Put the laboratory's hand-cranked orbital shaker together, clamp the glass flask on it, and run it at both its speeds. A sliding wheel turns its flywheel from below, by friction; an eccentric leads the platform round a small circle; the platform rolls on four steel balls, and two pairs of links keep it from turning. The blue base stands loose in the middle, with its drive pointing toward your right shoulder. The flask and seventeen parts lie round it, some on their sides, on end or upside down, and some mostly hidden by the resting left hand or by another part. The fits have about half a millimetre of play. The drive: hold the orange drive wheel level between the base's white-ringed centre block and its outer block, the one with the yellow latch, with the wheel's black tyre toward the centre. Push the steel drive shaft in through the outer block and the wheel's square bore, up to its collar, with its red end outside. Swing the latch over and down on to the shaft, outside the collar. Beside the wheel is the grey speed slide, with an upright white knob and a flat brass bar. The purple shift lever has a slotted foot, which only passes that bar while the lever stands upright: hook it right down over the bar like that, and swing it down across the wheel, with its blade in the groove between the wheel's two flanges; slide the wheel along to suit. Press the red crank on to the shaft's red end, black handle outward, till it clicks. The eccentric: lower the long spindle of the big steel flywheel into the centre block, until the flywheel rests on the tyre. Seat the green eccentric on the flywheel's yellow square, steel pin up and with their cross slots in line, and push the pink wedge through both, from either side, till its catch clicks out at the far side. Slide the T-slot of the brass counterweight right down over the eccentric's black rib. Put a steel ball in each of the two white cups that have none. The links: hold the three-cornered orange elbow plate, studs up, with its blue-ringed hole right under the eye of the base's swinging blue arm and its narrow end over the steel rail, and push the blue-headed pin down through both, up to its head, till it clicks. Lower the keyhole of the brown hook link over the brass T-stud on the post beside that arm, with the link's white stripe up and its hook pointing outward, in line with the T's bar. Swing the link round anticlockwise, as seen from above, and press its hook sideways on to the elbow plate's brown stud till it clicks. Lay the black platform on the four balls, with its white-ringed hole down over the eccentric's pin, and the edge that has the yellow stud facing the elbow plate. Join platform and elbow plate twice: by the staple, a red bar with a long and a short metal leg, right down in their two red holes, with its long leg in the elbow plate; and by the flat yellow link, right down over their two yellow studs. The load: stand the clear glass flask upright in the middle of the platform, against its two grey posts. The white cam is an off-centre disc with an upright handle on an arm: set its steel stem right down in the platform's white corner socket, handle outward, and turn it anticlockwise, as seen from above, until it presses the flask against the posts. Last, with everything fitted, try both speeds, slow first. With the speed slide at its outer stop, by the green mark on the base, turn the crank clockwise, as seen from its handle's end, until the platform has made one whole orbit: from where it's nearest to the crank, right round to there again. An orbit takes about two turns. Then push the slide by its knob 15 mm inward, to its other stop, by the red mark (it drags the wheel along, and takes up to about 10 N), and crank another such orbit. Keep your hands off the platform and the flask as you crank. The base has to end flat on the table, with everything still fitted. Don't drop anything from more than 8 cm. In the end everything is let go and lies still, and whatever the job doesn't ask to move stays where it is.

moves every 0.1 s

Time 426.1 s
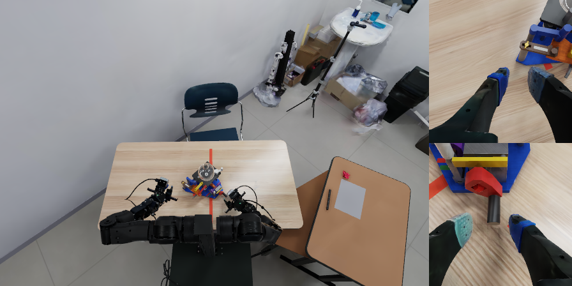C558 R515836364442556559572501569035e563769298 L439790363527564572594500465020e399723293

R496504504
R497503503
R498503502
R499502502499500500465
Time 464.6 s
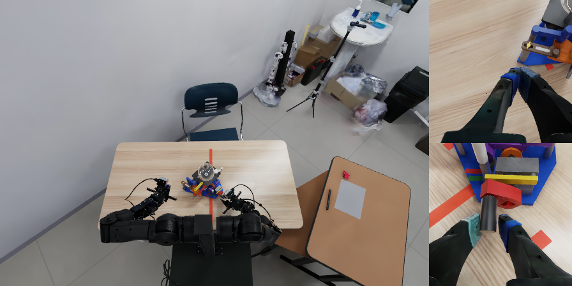C558 R511834363437557553567506574014e562769297 L438790364526564572594500465000e399722294

R522502525506509496500
R504494514505503501500
R499494508504502502500
R496493507504502503500
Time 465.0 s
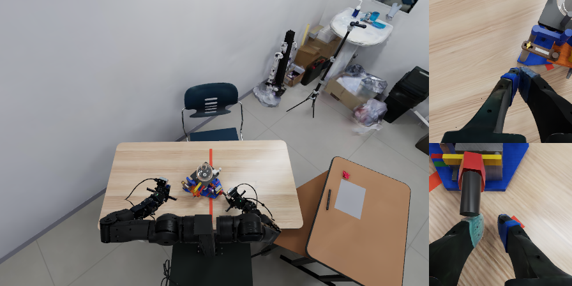C558 R516836365443560556571501571013e562770298 L438790364526564572594500465000e399722294

R497494505504502503500
R497494505503502503500
R497494506503502503500
R497492508504502503500
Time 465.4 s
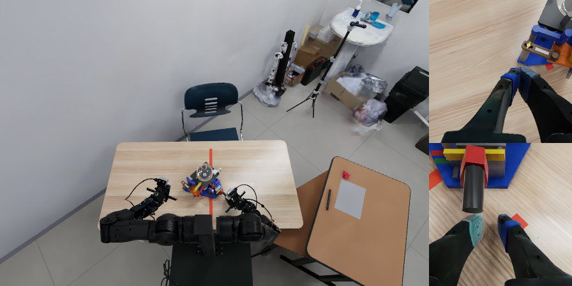C558 R516837364443560556571502570013e561770298 L438790364526564572594500465000e399722294

R498491509504502503500
R498490509504502503500
R498490508504501503500
R498490509504501503500
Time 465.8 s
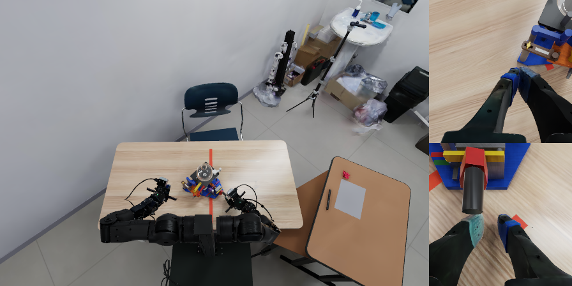C558 R515837365443559557571501570013e561770298 L438790364526564572594500465000e399722294

R498492507503501502500
R499494505
R499496503
hold
